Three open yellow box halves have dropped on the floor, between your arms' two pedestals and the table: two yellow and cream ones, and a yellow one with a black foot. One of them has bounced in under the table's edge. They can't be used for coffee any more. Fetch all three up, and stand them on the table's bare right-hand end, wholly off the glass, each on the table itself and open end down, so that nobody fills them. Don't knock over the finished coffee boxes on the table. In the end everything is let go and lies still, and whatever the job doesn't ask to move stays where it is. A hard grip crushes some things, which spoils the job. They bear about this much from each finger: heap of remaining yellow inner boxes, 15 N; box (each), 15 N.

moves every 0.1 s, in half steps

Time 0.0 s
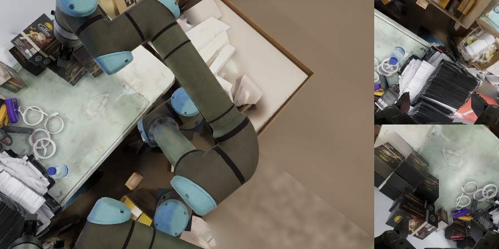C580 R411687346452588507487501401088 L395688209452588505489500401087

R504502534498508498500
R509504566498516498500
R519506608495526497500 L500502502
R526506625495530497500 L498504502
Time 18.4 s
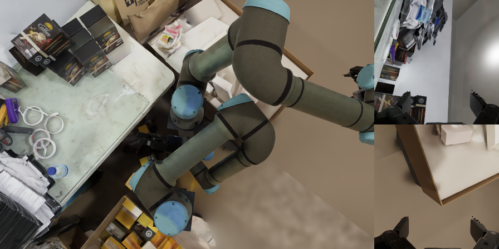C580 R660745335492593536459464584088 L453763287408463517529411464085

L509670482466486504500
L512672498468492502500
L516670519469500498500
L517666527469502498500
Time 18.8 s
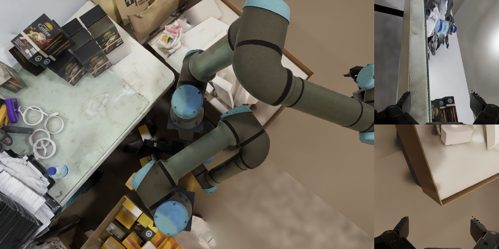C580 R660745335492593536459464584088 L456795287408466520531406484085

L516642530473506497500
L513624526477506498500
L510588518484504499500
L507566513488502500500
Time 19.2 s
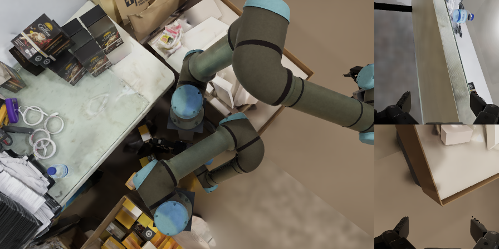C580 R660745335492593536459464584088 L458816291408471527529405496085

L503530506494502499500
L501514504
hold
hold
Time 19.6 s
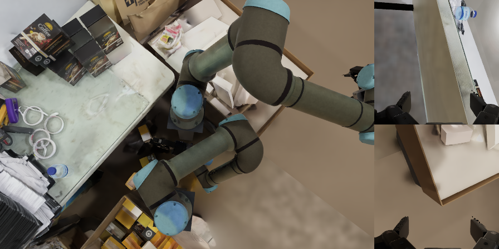C580 R660745335492593536459464584088 L458818292408472528529404498085

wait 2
L503532506494502501500
L505564513488504500500
L504612520478506500500
L500634522474508501500
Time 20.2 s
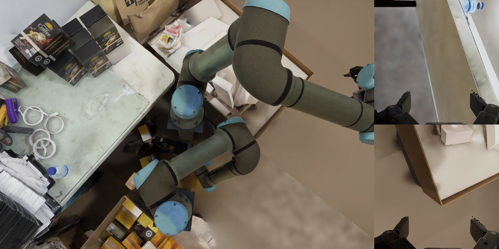C580 R660745335492593536459464584088 L459832294409474533529404506085

L492642520470508504500
L483634516471508506500
L474634513469508506500
L470640512469508506500
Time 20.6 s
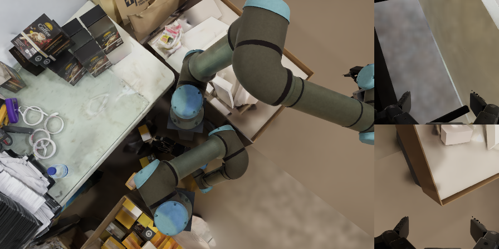C580 R660745335492593536459464584088 L456858297412479542532408522085

L470654524464510505500
L470662532462514503500
L475656548460520504500
L478640555462526503500
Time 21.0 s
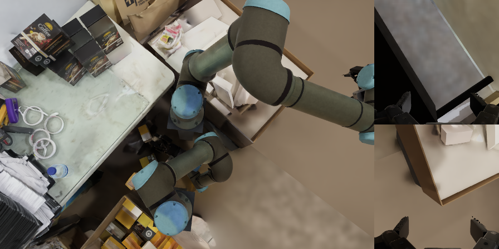C580 R660745335492593536459464584088 L451887304417489555538416540085

L487608561466528504500
L495586558472530503500
L505566558474532505500
L511560559474534505500
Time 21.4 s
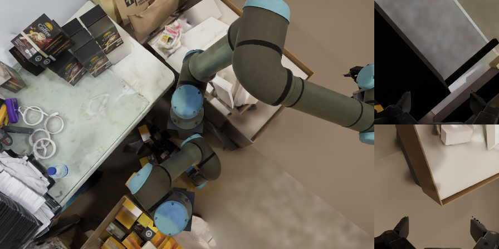C580 R660745335492593536459464584088 L451902316430498572549426546085

L513552559473534509500
L512552553471532508500
L500546541467528510500
L493542536468526514500
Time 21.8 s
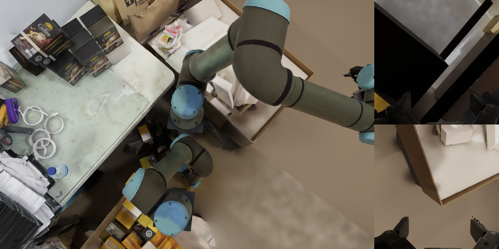C580 R660745335492593536459464584088 L452912325446510583562438548085

L474540523465520519500
L465536517463518521500
L451532508461514522500
L443528501461512520500
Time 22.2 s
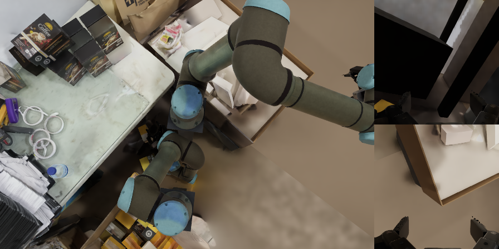C580 R660745335492593536459464584088 L445918328453523585575459552085

L432538476455512521500
L428546455451516520500
L440558430444522515500
L454558421441526509500
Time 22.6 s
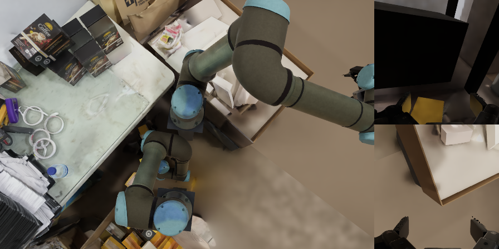C580 R660745335492593536459464584088 L434927319459546579584486552085

L485554423444530505500
L503546432449532500500
L519538451463526497500
L517532462473520495500
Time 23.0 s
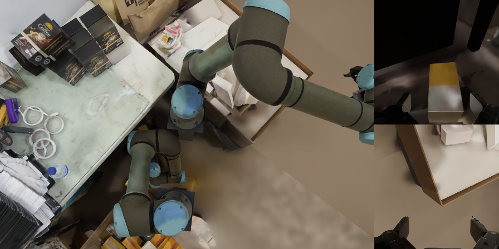C580 R660745335492593536459464584088 L434936307472568568592499538085

L513520481487510496500
L504508491494504499500
hold
hold
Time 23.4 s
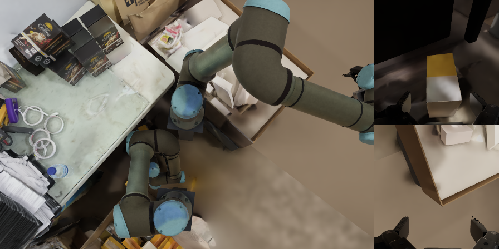C580 R660745335492593536459464584088 L435938305475571566594500535085

hold
hold
L504510511500496500500
L507520523500492500500
L504530530
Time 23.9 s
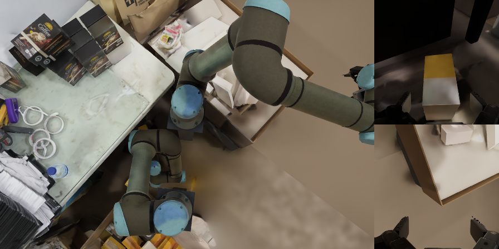C580 R660745335492593536459464584088 L436940308473571565593500538085

L496534523
L492536520
L493534518
L496520509
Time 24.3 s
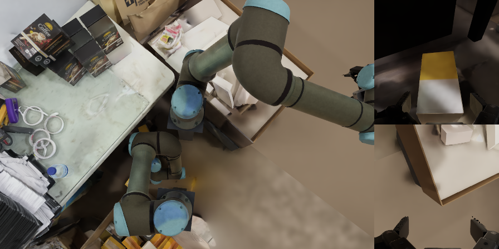C580 R660745335492593536459464584088 L435946312473571565592500539085

L498508502
hold
hold
hold
L500500498500502500474
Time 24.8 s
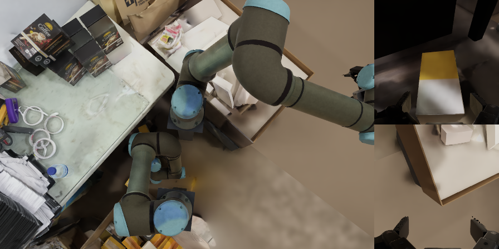C580 R660745335492593536459464584088 L435946312473571565592500538085

L500500498500500500474
L500500500500500500474
L500500500500500500490
hold
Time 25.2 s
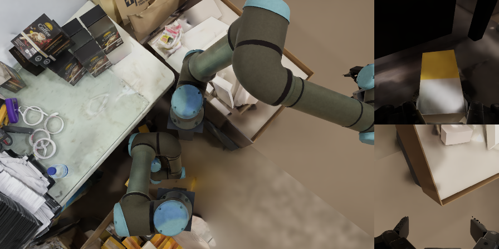C580 R660745335492593536459464584088 L434946312473571565592500538059

hold
hold
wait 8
L500500500500500500506
L500500500500500500506
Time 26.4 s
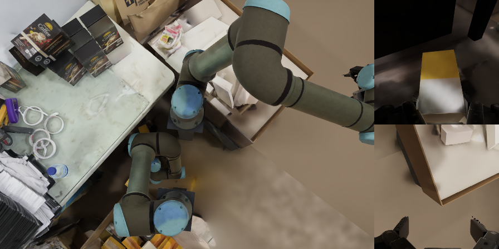C580 R660745335492593536459464584088 L434946312473571565593500538061

L500500500500500500506
hold
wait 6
L500500500500500500494
L500500500500500500494
